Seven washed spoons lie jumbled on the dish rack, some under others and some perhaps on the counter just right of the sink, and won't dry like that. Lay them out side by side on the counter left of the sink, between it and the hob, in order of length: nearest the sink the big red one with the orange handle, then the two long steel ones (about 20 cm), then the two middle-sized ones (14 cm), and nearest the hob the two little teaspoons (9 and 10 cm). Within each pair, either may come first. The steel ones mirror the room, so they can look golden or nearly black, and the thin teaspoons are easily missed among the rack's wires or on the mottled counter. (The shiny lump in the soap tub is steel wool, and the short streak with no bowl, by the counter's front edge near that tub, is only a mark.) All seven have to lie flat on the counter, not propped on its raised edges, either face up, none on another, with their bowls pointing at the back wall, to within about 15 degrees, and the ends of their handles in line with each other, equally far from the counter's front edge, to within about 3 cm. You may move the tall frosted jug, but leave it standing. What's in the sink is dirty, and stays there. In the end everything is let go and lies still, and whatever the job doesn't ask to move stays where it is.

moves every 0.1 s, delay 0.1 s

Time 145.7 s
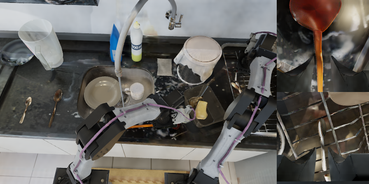C562 R622688383514581556596504471021 L524711319529596502509499400030

R500506503500498500479 L492512501497498503469
R500506503500498500479 L492512501497498503469
R500506502499499500492 L492512501498498503488
R500506501 L492512501498498503489
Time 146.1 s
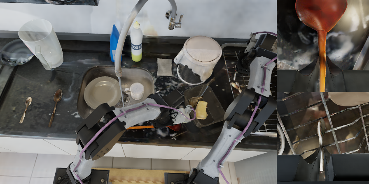C562 R622688384514581557596504471005 L524711319529596501509499400012

R500506501 L492512501498498503489
R500506501 L492512501498498503489
R500501501500499500496 L493504502500498502490
R500497501501499500496 L495497504501498500490
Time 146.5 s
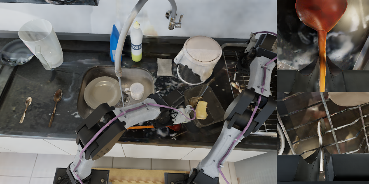C562 R622688384514581557596504471005 L524711319529596501509499400012

R499487500502499499496 L497487505503498498490
R499478500504499498496 L498478507504498496490
R499470500506499497496 L500470508506498494490
R499462500507500497496 L501462509508498492490
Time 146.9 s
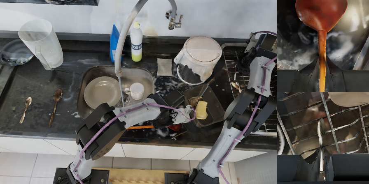C562 R622688384514581557596503472005 L524711319529596502509499400012

R499459499508500497496 L502461508508499492490
R499456499508500497496 L500465507507499493490
R498456499508500497496 L499475505505499495490
R498457499508500497496 L498481505504499496490
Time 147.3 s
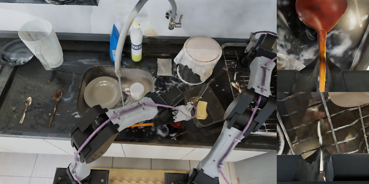C562 R622688384514581557596503472005 L525705320534594505509502400012

R499457499508500497496 L497482504504499497490
R498457499508500497496 L497482504504499497490
R498457499508500497496 L497482504504499497490
R498457499508500497496 L497482504504499497490
R499460499508500497496 L497485504503499497490
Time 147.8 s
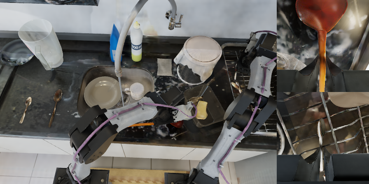C562 R622686384515580558596503472005 L525703321536593506509503401012

R499471499506500498496 L497493502
R499486499 L497501500
L498504499
R499508499 L499502500
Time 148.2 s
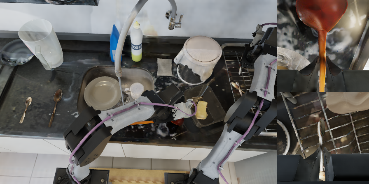C562 R622675384518575563596501472005 L524700321538592508510505401012

R499508499
R499508499
R499508499
R500506499
